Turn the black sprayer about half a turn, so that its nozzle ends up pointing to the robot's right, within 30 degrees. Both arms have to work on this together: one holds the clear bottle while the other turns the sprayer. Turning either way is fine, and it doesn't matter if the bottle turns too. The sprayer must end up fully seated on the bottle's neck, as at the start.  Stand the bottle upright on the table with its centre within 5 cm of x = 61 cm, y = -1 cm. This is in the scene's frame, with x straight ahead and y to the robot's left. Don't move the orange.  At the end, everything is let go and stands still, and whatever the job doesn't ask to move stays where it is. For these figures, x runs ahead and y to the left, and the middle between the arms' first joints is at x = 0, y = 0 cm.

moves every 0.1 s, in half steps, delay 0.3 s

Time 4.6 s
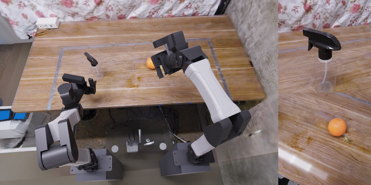C562 R527667365476582552589497545073 L428696372519520596598500481073

R501504497 L501518493
R501504497 L501518493
R497502499499498498500 L505528515496502497500
R495502498 L508540536499502498500
R492500497496496497500 L515548559503502496500
R490496498497494499500 L515532579512502497500
R490494498499494498500 L516506585520500500500
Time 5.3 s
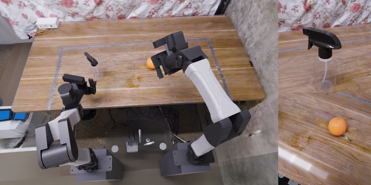C562 R527668365476582552589497545073 L428698373519521596598500481073

R492492497499494498500 L512494592525498497500
R491492495499494498500 L511496592527498496500
R490492498499494498500 L511500588524496495500
R489494496497494499500 L512504581518496496500
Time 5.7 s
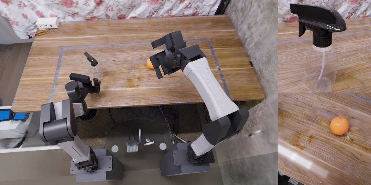C562 R526668364476583550588497547073 L431709381523522595597499477073

R488494497497492499500 L513500578514496496500
R488494497497492499500 L510496568509494496500
R487492495497492499500 L509500556506494495500
R488492494497492499500 L506504535502494495500
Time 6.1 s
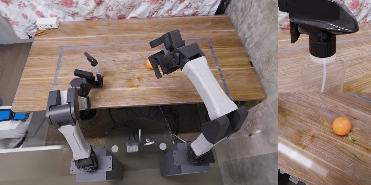C562 R524667364475584548587497549073 L433712394524515596597500475073

R487492495497492499500 L503508525500494496500
R488494494497492499500 L501508517498494496495
R488494494497492499500 L502506513498496496495
R488494494497490499500 L502508510497496495495
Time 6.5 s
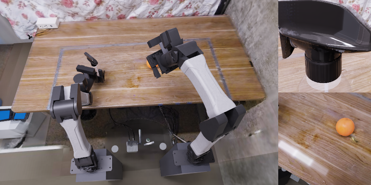C562 R523666364474585546585498552073 L434712401524511596597501475073

R488494494497490499500 L504508509497496495495
R487494495497490499500 L504508509497496495495
R488494494497492499500 L504508509497496495495
R488494494497492499500 L510492506498496496495
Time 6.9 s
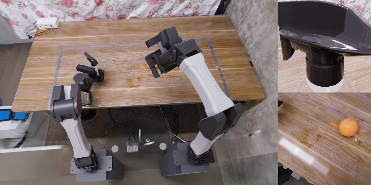C562 R521665363472585544583498555073 L434712402524510597597502476065

R488494494497492499500 L518476505501496497495
R488494494497492499500 L538462500508500507495
R488494494497492499500 L550450494516502515495
R491496495496492497500 L569444487521502521495
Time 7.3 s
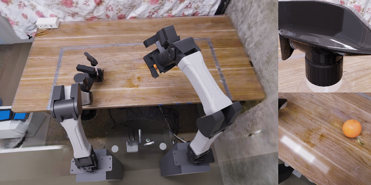C562 R519665363471586542581499558073 L435711402523510597597501476058

R491496495496492497500 L576440482525502526509
R494496496497494499500 L567442484527500525500
R493498494497494499500 L565442483528498522500
R493496494497494499500 L563442483528494522500
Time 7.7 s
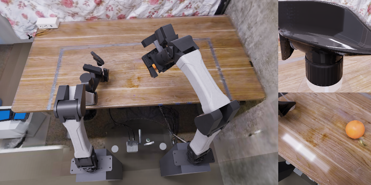C562 R518664363470587540579499561073 L445709401526508596596507473058

R492496497497494499500 L560444482527494520500
R492496497497492499500 L565444483526494518500
R494498496497492499500 L562448482526494517500
R494498496497494499500 L559450483525494515500
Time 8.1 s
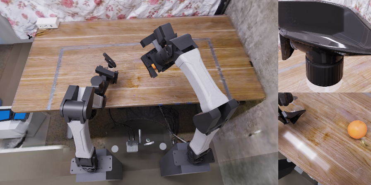C562 R517664362470588538578500563073 L459707399530504595594518470058

R493498494497494499500 L560456482523494516500
R491496495497494499500 L564464481520492515500
R492496497497494499500 L559472481518492514500
R492496497500494500500 L562478482518492514500
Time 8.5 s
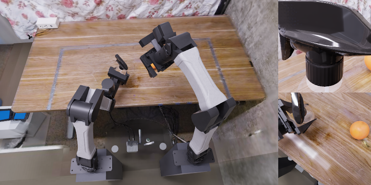C562 R516663362469588535576501565073 L472703396532498595591528470058

R494498496 L556482487517492512500
R496500495500496500500 L549488492514492511500
R496500497 L537486498513492509500
R491506504497496499500 L515484504512492506500
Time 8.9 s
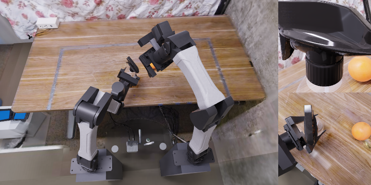C562 R515663362468588534575501567073 L485700392534493594589536471058

R487514510 L499486507508490503500
R483518515 L493490508507492501500
R483518515 L494492507505494502500
R483512515 L496494506505496502500
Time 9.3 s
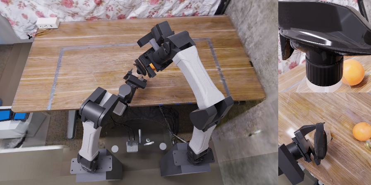C562 R515663362468589533574501567073 L492700390534491594587540472058

R484508517 L498494505505496502500
R483506519 L498494505504496500500
R480506523505500502500 L498494505504496500500
R480506523506500504500 L498492505504496500500
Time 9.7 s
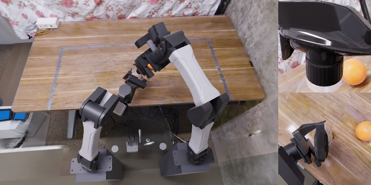C562 R513667363469590530573502568073 L492700391533491594587541473058

R483502521508502503500 L498492505504496500500
R487496519509502505500 L498492505506496499500
R489494519509502505500 L498492505506496499500
R490494520509502505500 L498492505504496500500
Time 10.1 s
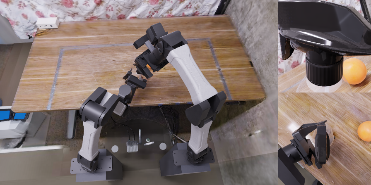C562 R512668364470591528573503569073 L492701391533491594587541474058

R490494520509502505500 L500490504
R490494520509502505500 L500490504
R490494520509502505500 L501488506
R489494519509502505500 L501488506
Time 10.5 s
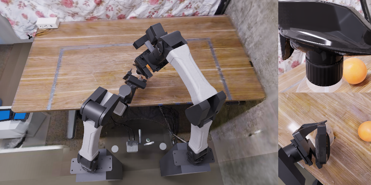C562 R512668364470591528573503569073 L491701391532491594587541474058

R489494519509502505500 L500490504
R493496514506502504500 L500490504
R494498510 L500490504
R494498507 L500490504
R496498506 L500490504
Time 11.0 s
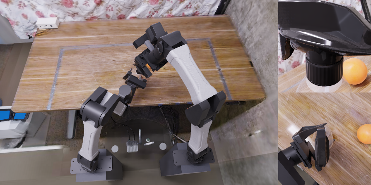C562 R511668365468590530573502569073 L491701391532491594588541474058

R496498506 L500492504
R496498506 L500492504
R496498506 L501494502
R496498506
R496498506
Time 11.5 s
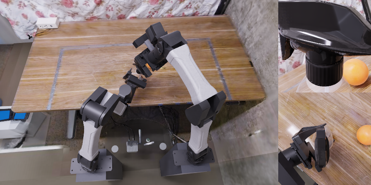C562 R511668365468590531573502569073 L491700391531490594588541475058

R496498506
R496500506
R497500504
hold
hold
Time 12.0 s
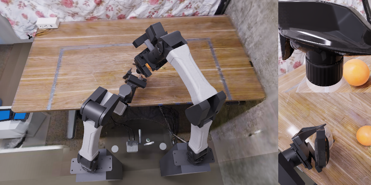C562 R511668366468589531573502569073 L491700391531490595588541476058

hold
hold
hold
hold
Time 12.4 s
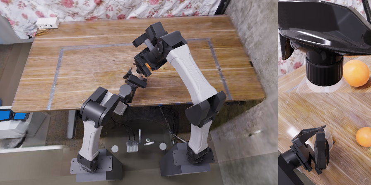C562 R510668366468589532573502569073 L491700391531489595588542476058

hold
R487512510499498498500
R471524523500496496500
R455538537500494496500
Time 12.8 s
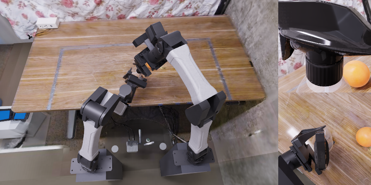C562 R510668366467589532573502568073 L491699391531489595588542476058

R453542545500494496500
R461534543
R474516534
R482510528506500499500
R483506526506500499500
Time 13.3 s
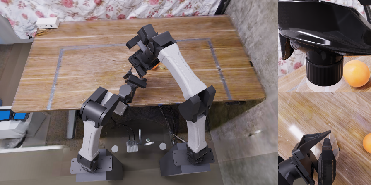C562 R503675370468590528570503571073 L491700391531489595588542476058

R483510526506500499500
R487512524
R493510519
R495508518
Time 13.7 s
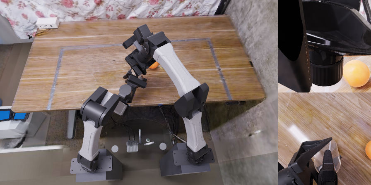C562 R499678373467590528570503572073 L491700391531489595588542476058

R493506519505502497500
R492508520
R492506517
R499500512
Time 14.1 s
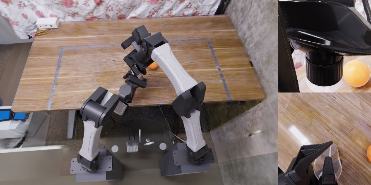C562 R498680375467590528569503572073 L491700391531489595588542476058

R506494508
R506492508
R506494508
R507494506
